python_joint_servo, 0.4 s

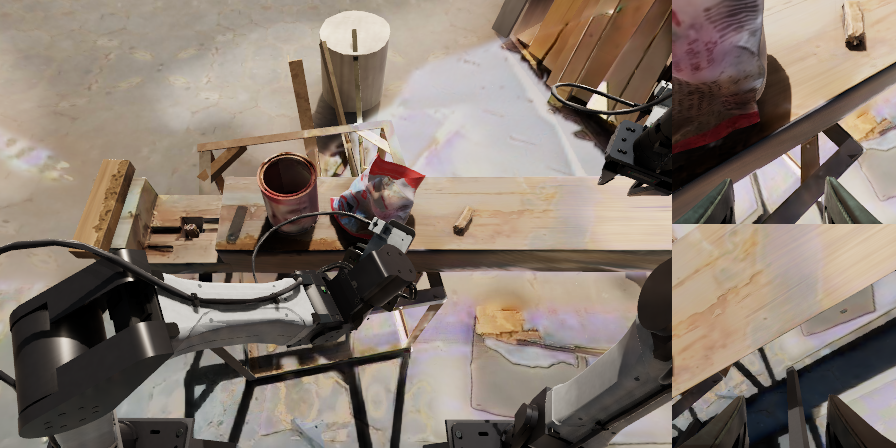R joints -23 107 106 -80 1 7, 351 -454 205, 15 -9 -99, -50 -86 0, 41. L joints -64 114 64 6 -25 -22, 282 -111 72, 67 -40 -62, -51 -86 0, 44. Camera -10 -30 703, 50 1 -87, 0 -100 -1
right.servo_j([-0.408, 1.865, 1.855, -1.389, 0.017, 0.119])
right.gripper.move(0.041)
left.servo_j([-1.114, 1.981, 1.113, 0.109, -0.439, -0.388])
left.gripper.move(0.044)

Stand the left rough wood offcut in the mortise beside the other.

right.servo_j([-0.411, 1.854, 1.858, -1.389, 0.021, 0.116])
right.gripper.move(0.042)
left.servo_j([-1.173, 2.221, 1.363, 0.239, -0.503, -0.324])
left.gripper.move(0.045)
